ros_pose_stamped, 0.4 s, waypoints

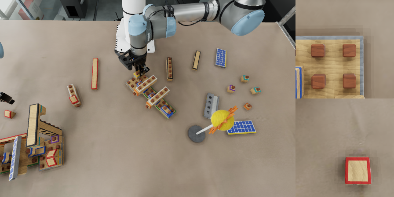R 485 -620 70, 0 1 -100, -33 -94 -1, 50. L 320 20 45, 0 0 -100, -78 -63 0, 32. Camera 800 5 697, -43 7 -90, 6 100 5
right_pose: {position: {x: 0.4853, y: -0.6202, z: 0.0704}, orientation: {x: -0.986, y: 0.166, z: 0.003, w: 0.003}}
right_gripper: {position: 0.0502}
left_pose: {position: {x: 0.3203, y: 0.0199, z: 0.0451}, orientation: {x: -0.903, y: 0.430, z: -0.001, w: 0.000}}
left_gripper: {position: 0.0316}

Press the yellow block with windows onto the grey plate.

right_pose: {position: {x: 0.4853, y: -0.6201, z: 0.0705}, orientation: {x: -0.986, y: 0.166, z: 0.003, w: 0.003}}
right_gripper: {position: 0.0499}
left_pose: {position: {x: 0.3210, y: 0.0190, z: 0.0432}, orientation: {x: -0.902, y: 0.431, z: -0.001, w: -0.001}}
left_gripper: {position: 0.0049}
